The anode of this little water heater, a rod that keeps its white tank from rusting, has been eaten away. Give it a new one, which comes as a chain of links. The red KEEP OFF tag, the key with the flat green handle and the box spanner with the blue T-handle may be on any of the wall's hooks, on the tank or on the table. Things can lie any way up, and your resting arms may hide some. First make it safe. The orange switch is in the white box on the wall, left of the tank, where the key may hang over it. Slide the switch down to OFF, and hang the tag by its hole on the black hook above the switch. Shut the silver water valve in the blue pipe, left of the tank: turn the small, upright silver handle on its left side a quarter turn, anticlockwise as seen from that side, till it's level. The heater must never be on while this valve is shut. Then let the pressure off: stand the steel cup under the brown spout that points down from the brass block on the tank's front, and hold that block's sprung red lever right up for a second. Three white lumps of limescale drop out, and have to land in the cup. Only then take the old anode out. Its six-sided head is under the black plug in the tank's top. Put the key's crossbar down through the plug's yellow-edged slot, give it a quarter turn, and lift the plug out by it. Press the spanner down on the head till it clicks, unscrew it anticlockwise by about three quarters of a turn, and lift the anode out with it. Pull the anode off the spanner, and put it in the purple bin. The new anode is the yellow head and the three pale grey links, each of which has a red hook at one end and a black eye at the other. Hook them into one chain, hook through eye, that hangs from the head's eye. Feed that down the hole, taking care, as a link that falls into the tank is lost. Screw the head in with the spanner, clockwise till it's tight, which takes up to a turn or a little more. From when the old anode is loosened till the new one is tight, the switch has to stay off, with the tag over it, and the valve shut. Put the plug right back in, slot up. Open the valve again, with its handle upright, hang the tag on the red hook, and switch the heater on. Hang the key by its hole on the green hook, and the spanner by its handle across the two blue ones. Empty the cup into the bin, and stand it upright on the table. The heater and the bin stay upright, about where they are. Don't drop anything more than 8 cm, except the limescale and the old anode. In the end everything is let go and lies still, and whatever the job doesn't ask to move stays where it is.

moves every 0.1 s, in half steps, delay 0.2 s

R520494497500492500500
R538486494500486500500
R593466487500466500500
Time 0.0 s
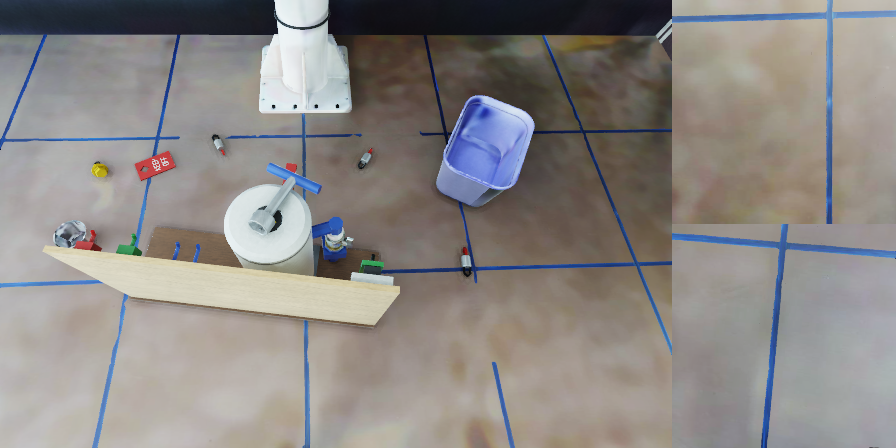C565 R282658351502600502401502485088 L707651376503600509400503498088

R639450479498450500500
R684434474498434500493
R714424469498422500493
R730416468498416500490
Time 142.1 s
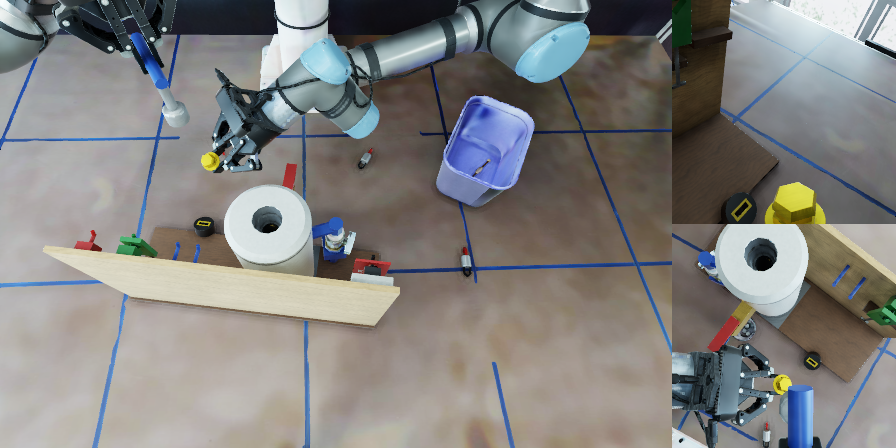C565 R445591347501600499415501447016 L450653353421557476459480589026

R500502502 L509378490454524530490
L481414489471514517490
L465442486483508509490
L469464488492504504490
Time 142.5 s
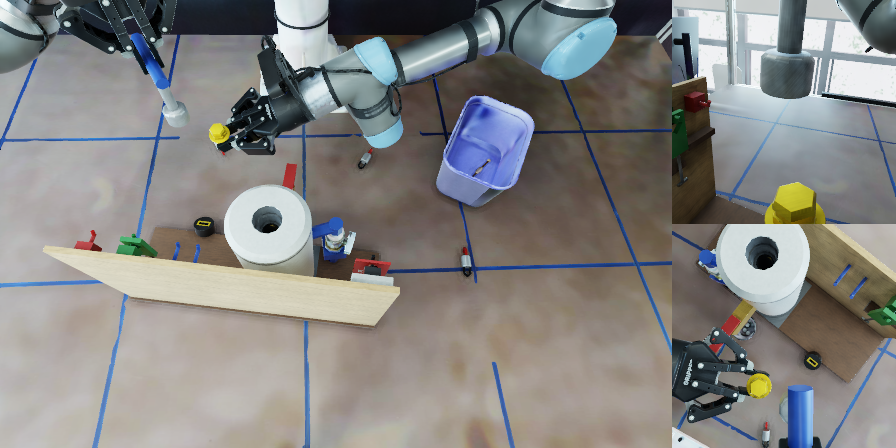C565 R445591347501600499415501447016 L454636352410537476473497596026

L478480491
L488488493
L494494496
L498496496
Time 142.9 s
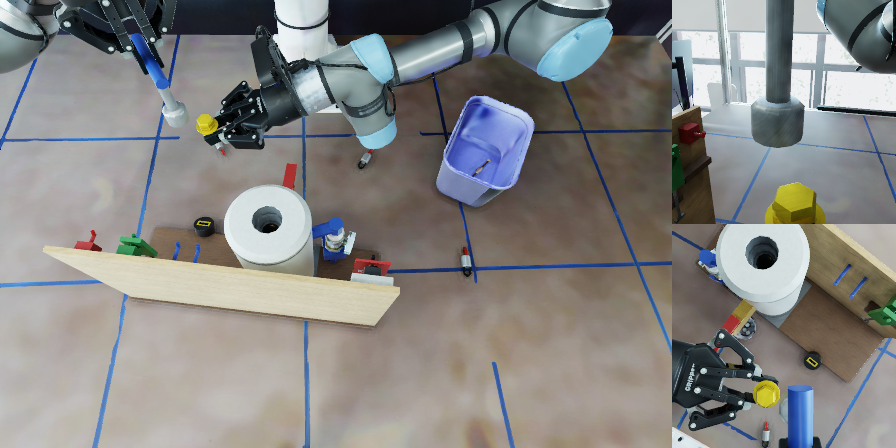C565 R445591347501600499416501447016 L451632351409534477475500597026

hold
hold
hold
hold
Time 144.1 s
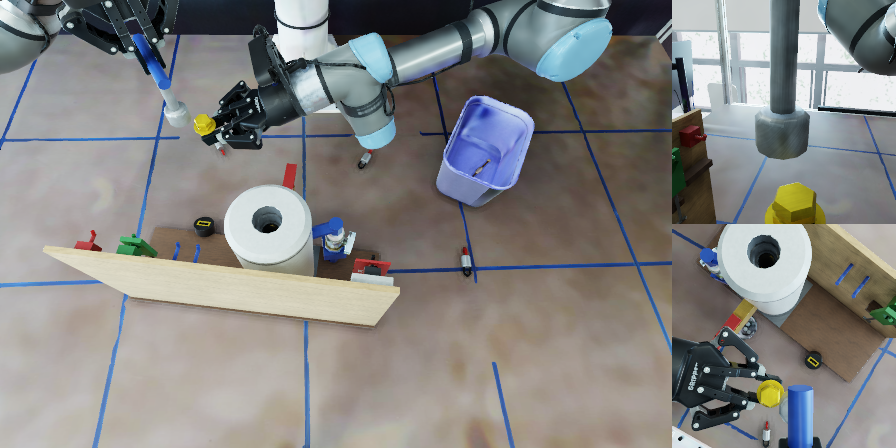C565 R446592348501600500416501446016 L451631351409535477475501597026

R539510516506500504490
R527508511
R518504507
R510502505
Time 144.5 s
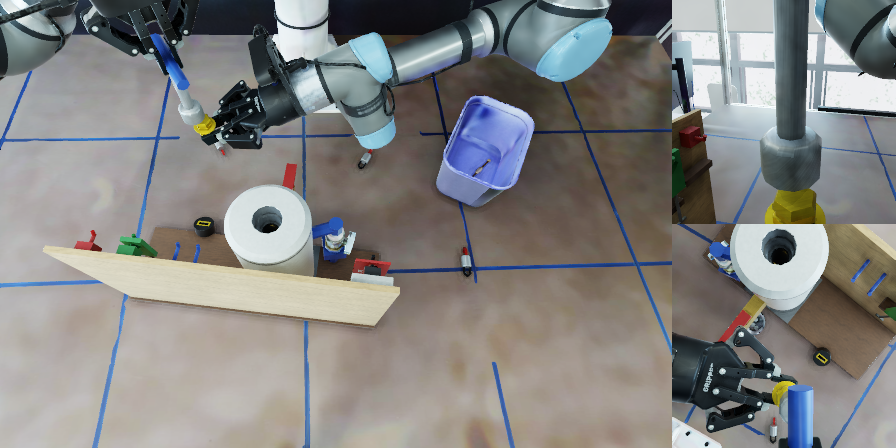C565 R451593350499600503416501446016 L451631351409534477475501597026

R506500502
R504510500
R502520500
R502530500
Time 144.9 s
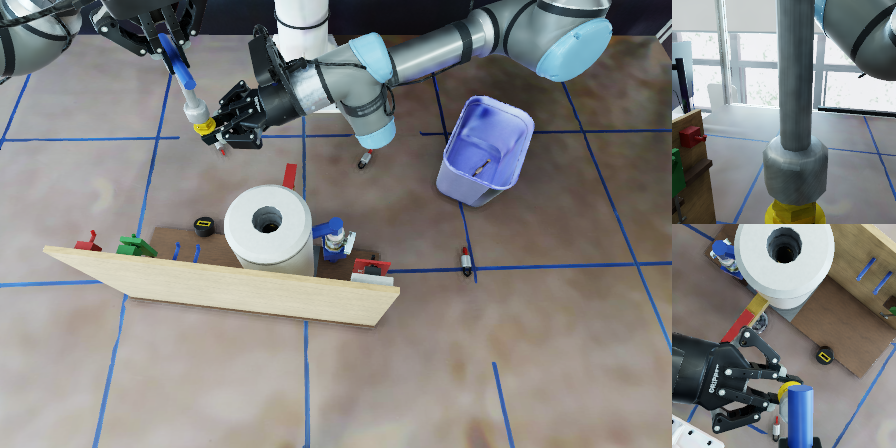C565 R452594350499600503416501446016 L451631351409534477475501597026

R500538500
R500542502
R498544502
R498534502
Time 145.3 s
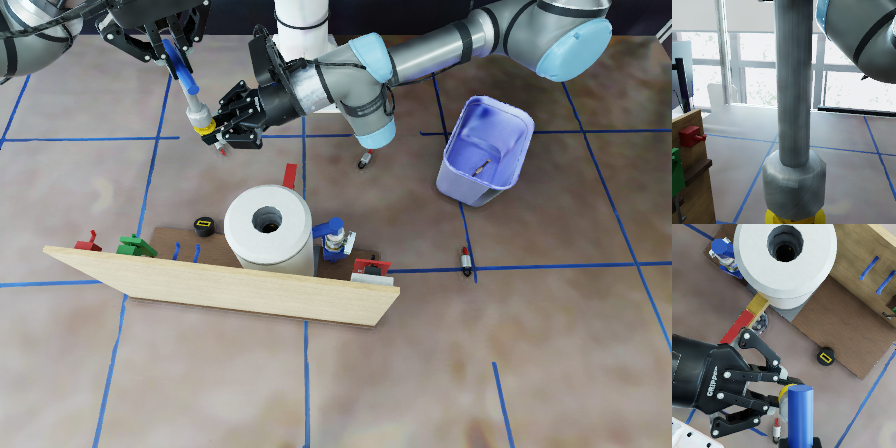C565 R453597350499600503416501446016 L451631351409534477475501597026

R498524502
R498514500
R498508500 L498494500
R498498500 L498492500
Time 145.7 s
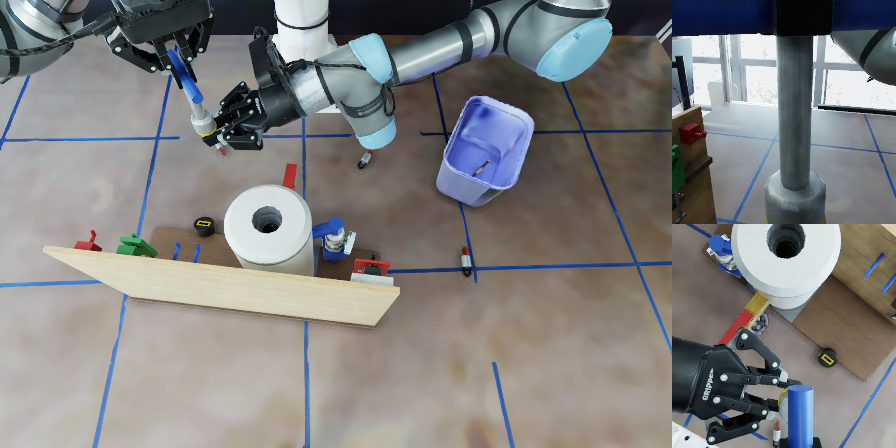C565 R453601350499600503416501446016 L451632351409535477475500597026

R498490500 L498492502
R498490500 L498492502
R498490500 L498492500
R498492500 L498496500
R500496498
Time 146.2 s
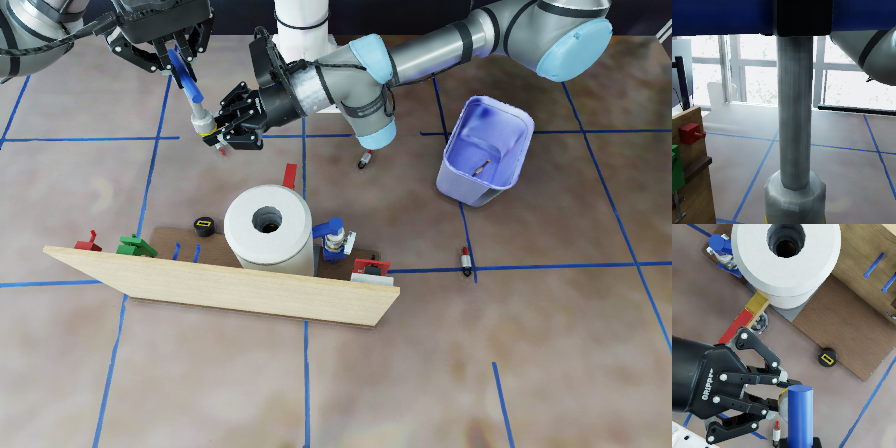C565 R452600350499600503416501446016 L451632351409535477475500597026

hold
hold
hold
L500500500500500500527
L500500500500500500527
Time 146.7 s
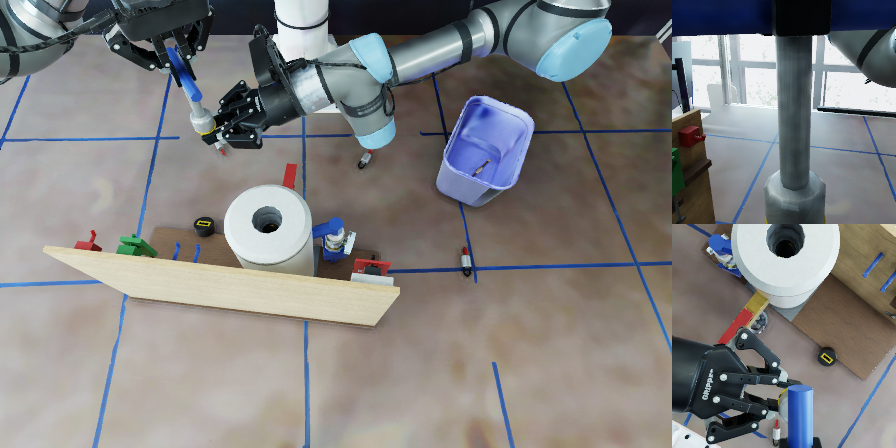C565 R452600350499600503416501446016 L451631351409534477475500597026

L500500500500500500527
L500500500500500500527
L522502505500500500525
L548506511500500498509
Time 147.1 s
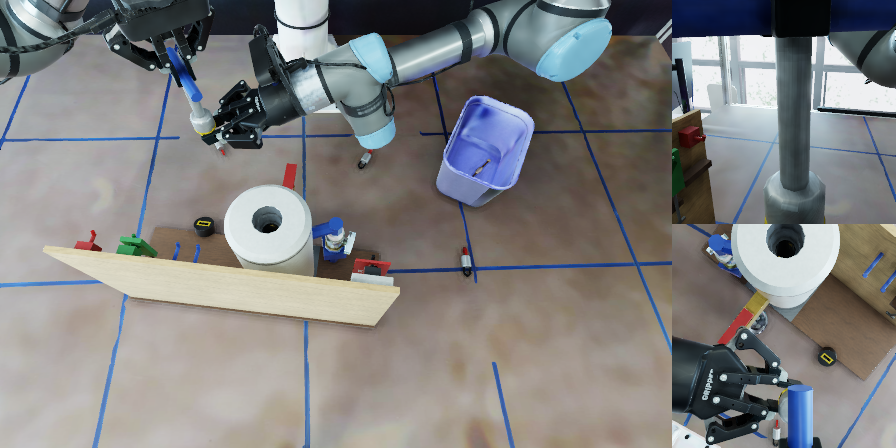C565 R452600350499600503416501446016 L450630351409534477475501597043

L583518512514492499500
L612530510526484497500
L626560495562462495500
L635586479590442495500
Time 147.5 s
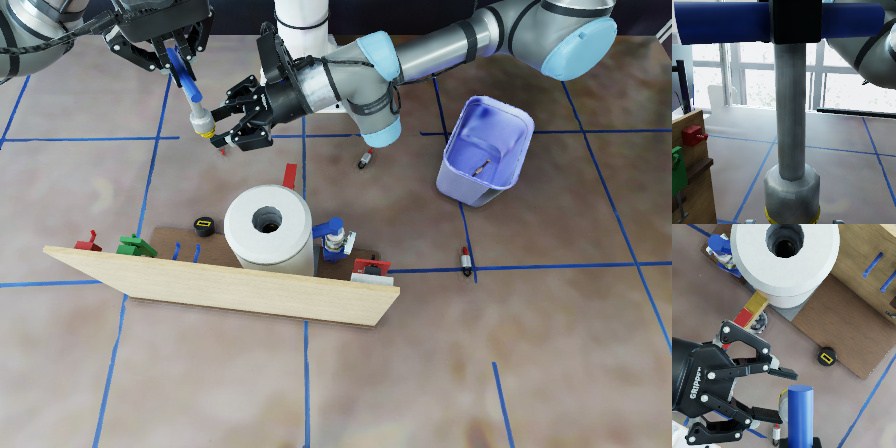C565 R452600350498600504416501446016 L456631352409534476474498597053

R498500506496498496490 L642606467614422494500
R497502512492498494490 L646618462628408495500
R497502512492498494490 L656622460632394499500
R497504510492500496490 L662624462630386501500
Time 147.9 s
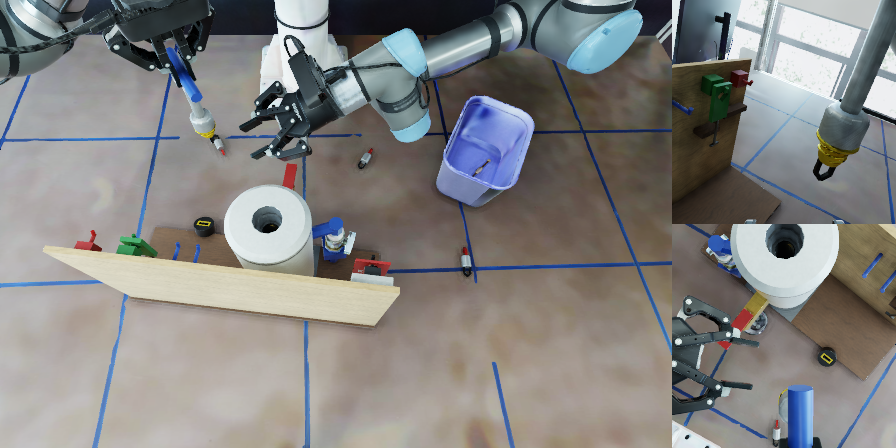C565 R452599350499600503416501446016 L472641350417547470452464580053

R500504508 L672620467624376503500
R500504504 L680618473620370504500
R500502504 L687610480612362506500
R500502502 L695606484606356506500
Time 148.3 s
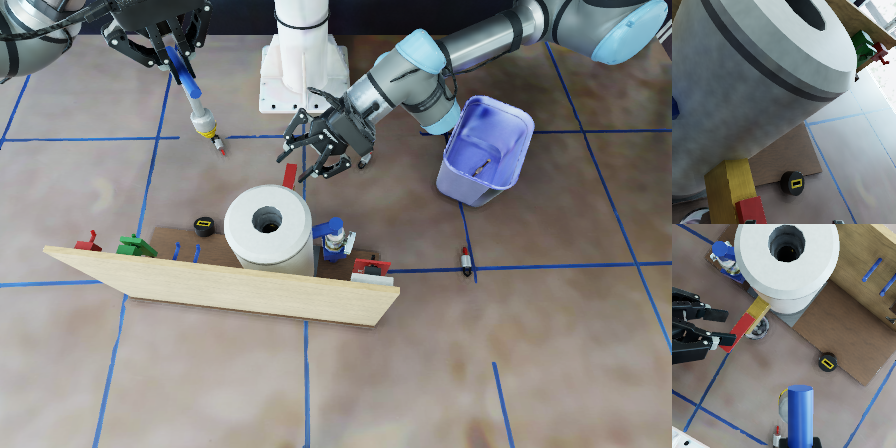C565 R452599351501600500416501446016 L491655346433565465427435521053

R500502502 L696600472596350507500
R500504502 L694596460588346507495
R500504502 L690592438580342508495
R500504502 L684586422572338508494
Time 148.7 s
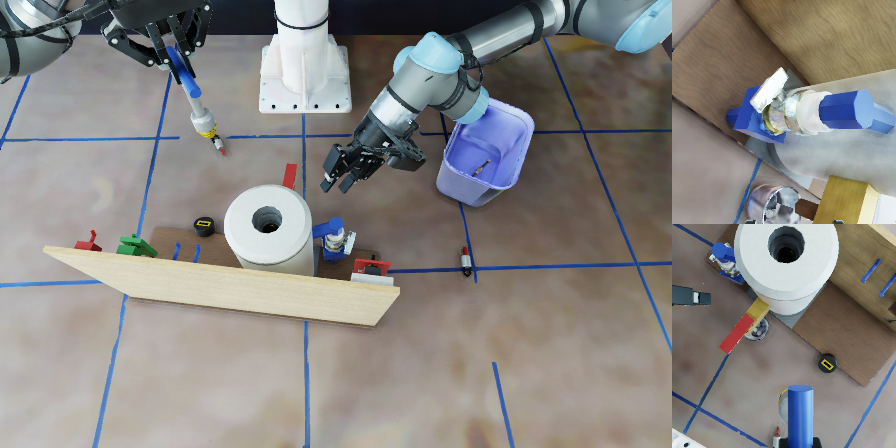C565 R452599351501600499416501446016 L513667343453580462438440449053

R500504504 L683578411564334509490
R500504504 L685574408558332507500
R500502504 L683562409548328509500
R500502502 L685554416542326506500
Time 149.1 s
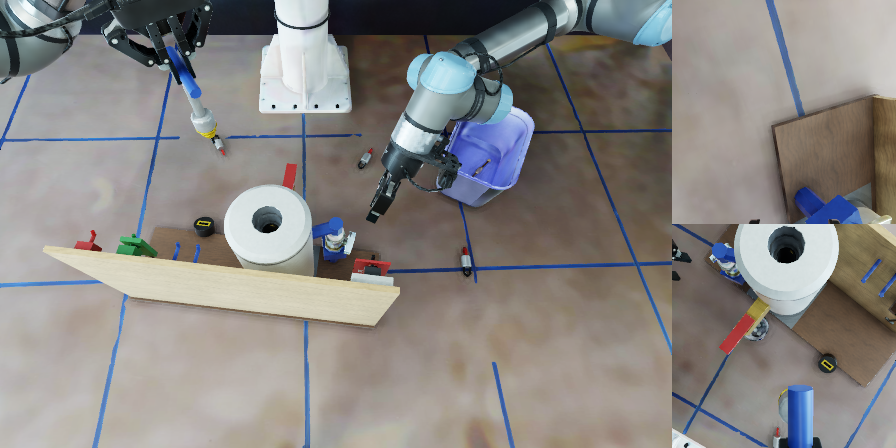C565 R452599351501600499416501446016 L535677333476590464491461408048

L686544424532324506500
L686536430526324503500
L685526440518324501500
L683520446514324501500
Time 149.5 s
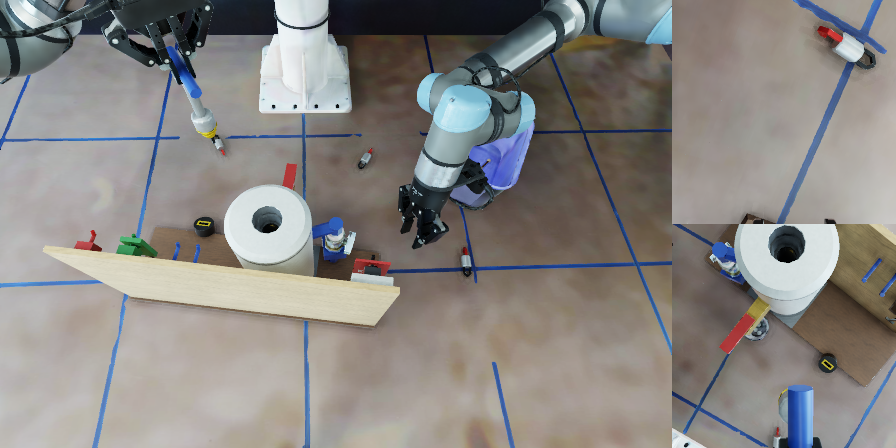C565 R452599351501600499416501446016 L556683323498596470557477421043

L658512458508350498500
L632508469504374498500
L591506481502414498500
L559504489502446498500
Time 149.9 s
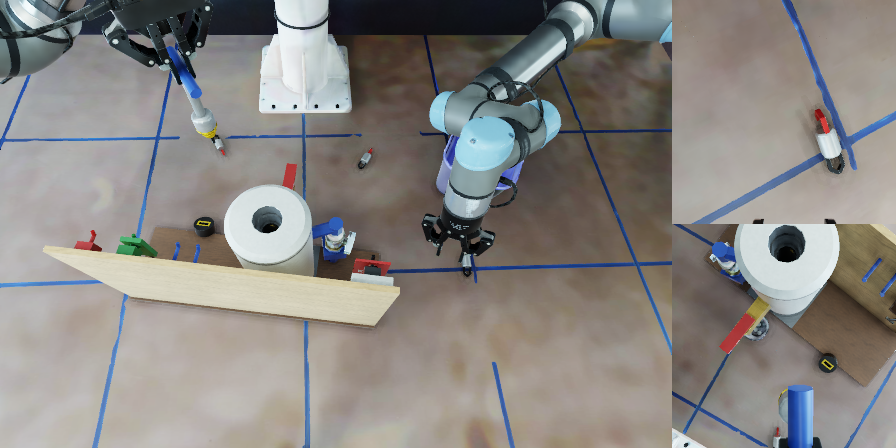C565 R452600351501600499416501446016 L576685316515597480594480473043

L534504496502470498500
L520504499502486498500
L512504501502492498500
L508504500
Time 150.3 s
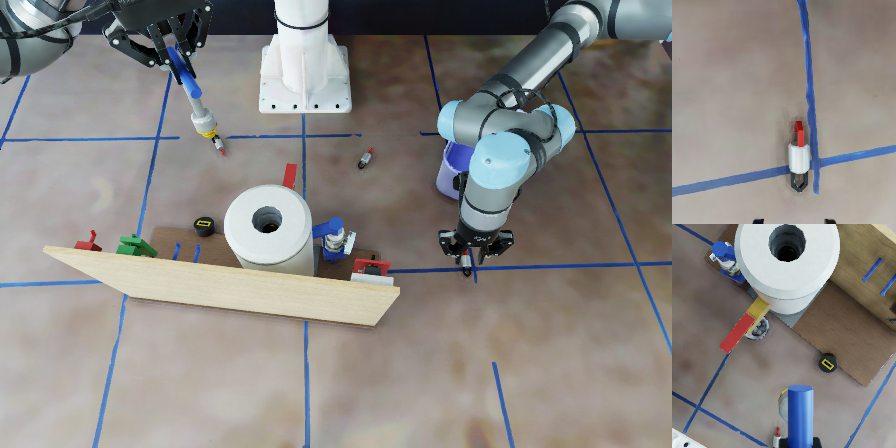C565 R452600352501600499416501446016 L583685315519597485598480494043

L506504500
L506502500
L506502502
L506502502
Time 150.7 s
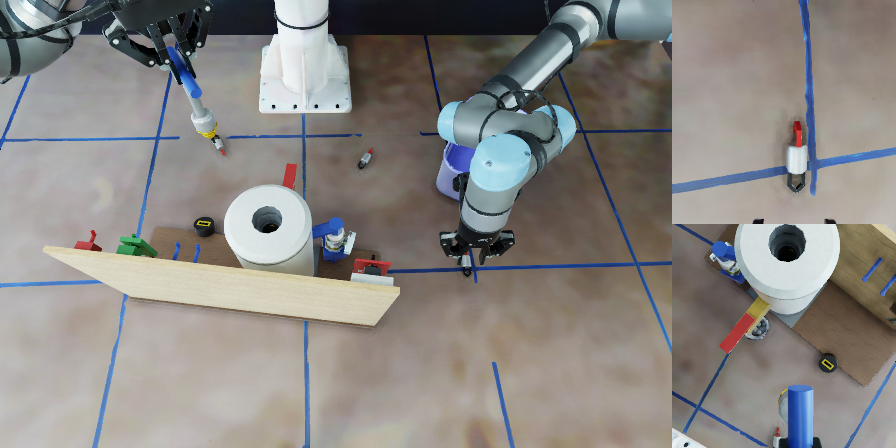C565 R452600352501600499416501446016 L583685315520597485598479496043

L506504502
L506504502
L506502502
L506502502
L506502502
L509518511
L515532517
L522556529
L528580542
L528586538
L526586531
L523576519
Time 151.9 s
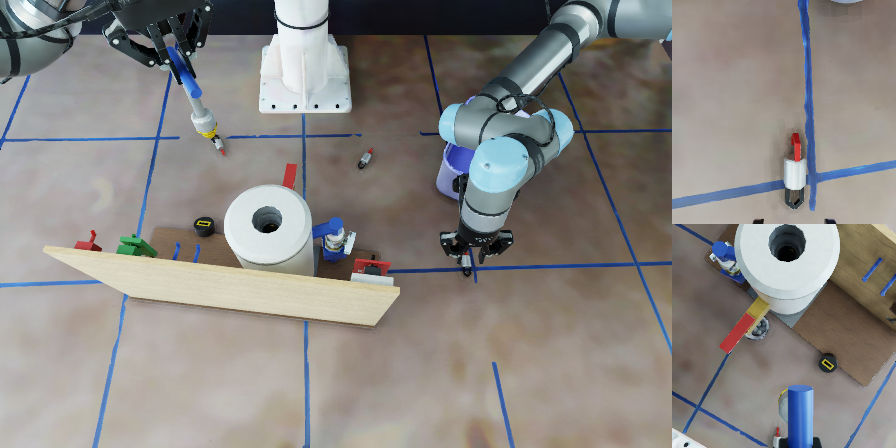C565 R452600352501600499416501446016 L585691318520597485598479496043

L519566511
L516552505
L512540503
L510528503
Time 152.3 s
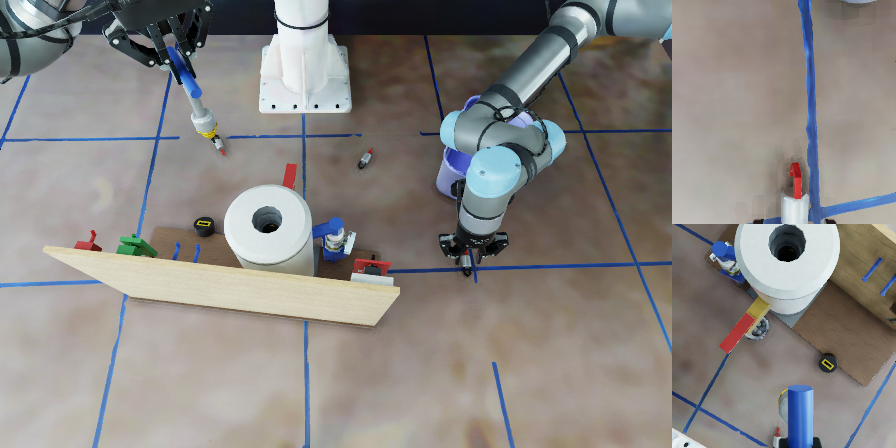C565 R452600352501600499416501446016 L587700319520597485598479496043

L506518502
L504512502
L502508502
L502506502500498500460
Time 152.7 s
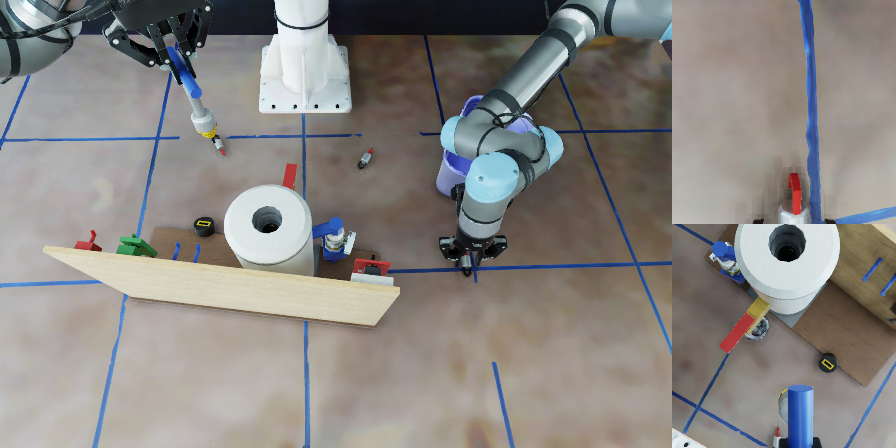C565 R452600352501600499416501446016 L588703319520597485598479496043

L502504504500498500460
L502504504500498500460
L502504504
L502504504500500500467
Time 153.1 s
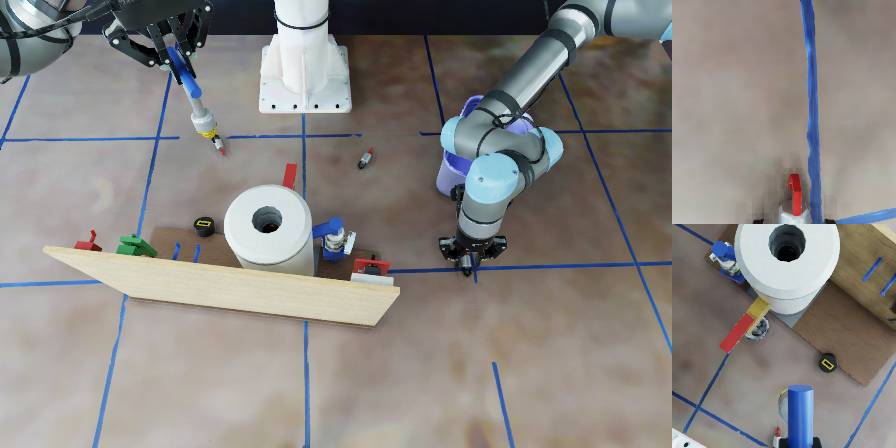C565 R452600352501600499416501446016 L588703319520597485598479497033

L502504504500500500481
L502504504500500500481
L502504504502500500481
L502504504
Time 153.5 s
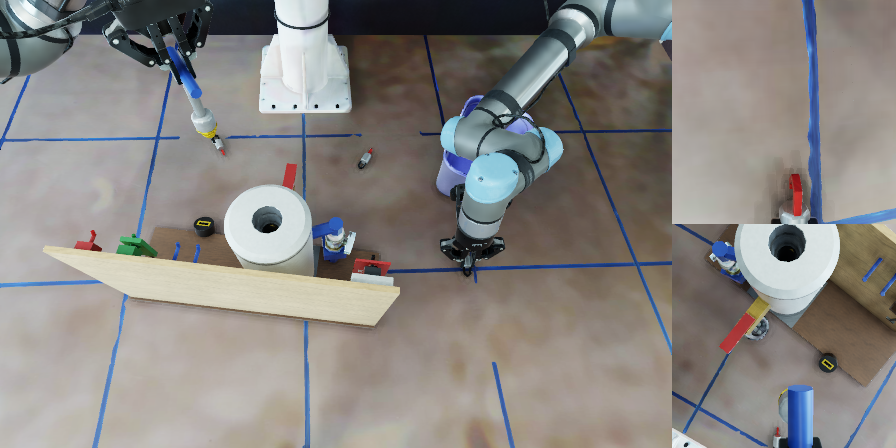C565 R452600352501600499416501446016 L588703319520597485598480497019

L502504504
L502504504
L502504504
L504504502
L504504502
L504504502
R498500500500512500490 L502466502
R498500500500524500490 L500430502500502498490
R498500500500522500490 L466392506498534500490
R498500500500518500490 L433366509496564502490
R500500500500512500490 L393356516492600502490
L363352523488628499490
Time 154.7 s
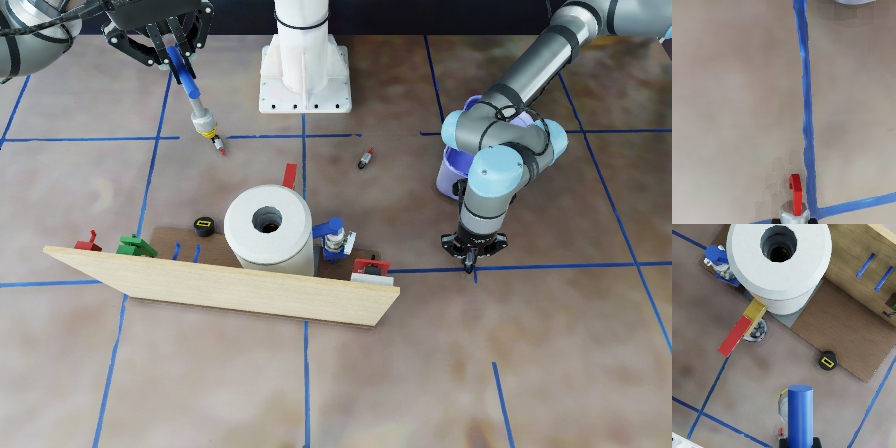C565 R452600352501600499412501452016 L586694320519597484597480490019

L346350532482646497490
L336348541478654495490
L337344550472656491490
L341338556467656488490
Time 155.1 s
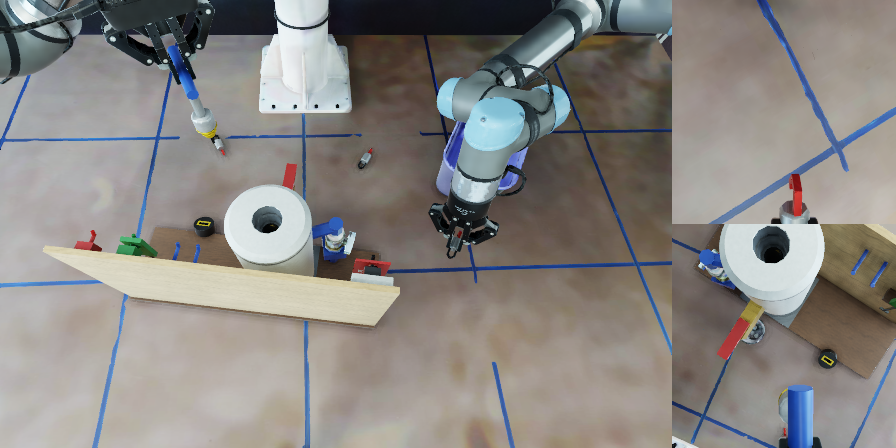C565 R452600351501600499411501455016 L569676322506596472579478442019

L341348558461654486490
L339356560455652484490
L329384553445652481490
L321408549437652479490
